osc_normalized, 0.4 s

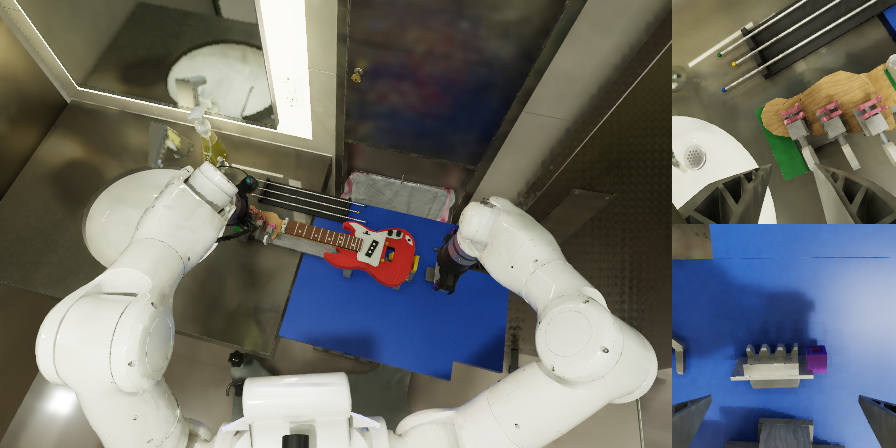R 405 -328 78, 6 8 -100, -96 27 -3, 75. L 524 167 171, 37 -3 -93, -65 -72 -24, 28. Camera 40 -39 1083, 44 -2 -90, -2 -100 1

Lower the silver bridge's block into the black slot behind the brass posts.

[-0.001, -0.041, -0.031, 0.016, 0.024, 0.057, -0.76, 0.000, 0.000, 0.000, 0.000, 0.000, 0.000, 0.33]
